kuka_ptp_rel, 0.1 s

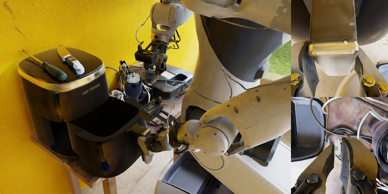R joints -17 -74 -7 -110 -18 4 67, 247 113 216, -1 40 -92, 100 7 1, 6. L joints 169 -92 -97 -120 86 -7 15, 125 302 129, 85 5 -52, 5 -100 0, 42. Camera -204 737 619, 52 -68 -52, -80 -61 0

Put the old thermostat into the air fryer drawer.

R: PTP_REL {A1 -0.42, A2 -2.27, A3 0.36, A4 2.20, A5 0.12, A6 0.46, A7 -0.30}
R: GRIP(0.0)
L: GRIP(0.0)
